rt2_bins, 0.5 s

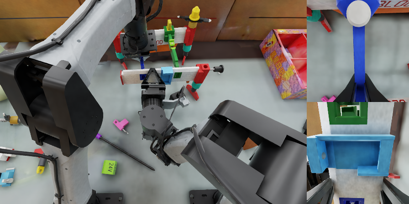R 362 1 145, 100 -2 0, 0 4 -100, 62. L 442 37 153, 21 -4 -98, 9 -99 6, 10. Camera 80 6 553, 43 -1 -90, -3 -100 0

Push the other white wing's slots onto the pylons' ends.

0 128 128 128 128 128 128 199 128 128 128 127 127 129 255
